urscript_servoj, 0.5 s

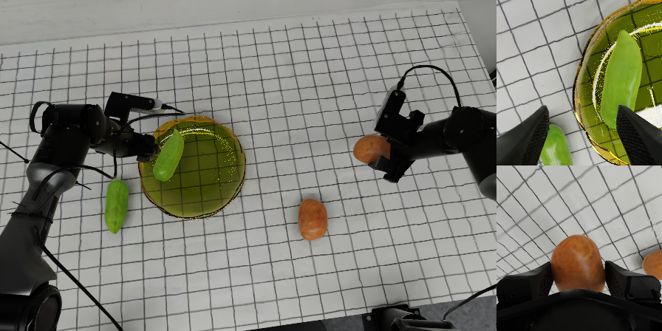R joints -10 94 -69 15 59 -74, 352 -310 136, 26 17 -95, -83 54 -13, 62. L joints -9 111 -94 -4 63 10, 431 201 114, 20 -8 -98, -33 -94 1, 61. Camera 145 -3 751, 32 -4 -95, -13 -99 0
servoj([-0.1831, 1.6460, -1.2065, 0.2614, 1.0259, -1.2873]) # right
rq_move(97) # right
servoj([-0.1599, 1.9424, -1.6411, -0.0744, 1.1060, 0.1824]) # left
rq_move(98) # left

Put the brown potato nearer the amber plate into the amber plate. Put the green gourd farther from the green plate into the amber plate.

servoj([-0.0013, 1.7445, -1.3361, 0.2259, 1.0304, -1.1234]) # right
rq_move(170) # right
servoj([-0.0186, 1.9046, -1.6481, -0.0654, 1.1434, 0.1754]) # left
rq_move(86) # left
